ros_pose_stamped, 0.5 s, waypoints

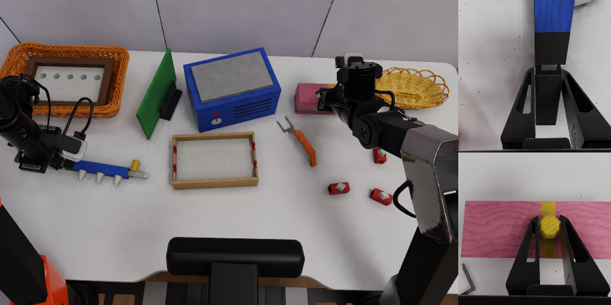R 500 -237 67, 77 2 -64, 2 -100 -1, 18. L 305 405 13, -1 -1 -100, -99 10 1, 22. Camera 18 8 744, 41 0 -91, 4 -100 2
right_pose: {position: {x: 0.4998, y: -0.2374, z: 0.0674}, orientation: {x: -0.905, y: -0.010, z: -0.426, w: 0.008}}
right_gripper: {position: 0.0178}
left_pose: {position: {x: 0.3046, y: 0.4049, z: 0.0132}, orientation: {x: 0.670, y: -0.743, z: 0.000, w: 0.008}}
left_gripper: {position: 0.0219}

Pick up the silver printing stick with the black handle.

right_pose: {position: {x: 0.4991, y: -0.2366, z: 0.0554}, orientation: {x: -0.906, y: -0.010, z: -0.423, w: 0.007}}
right_gripper: {position: 0.0362}
left_gripper: {position: 0.0001}
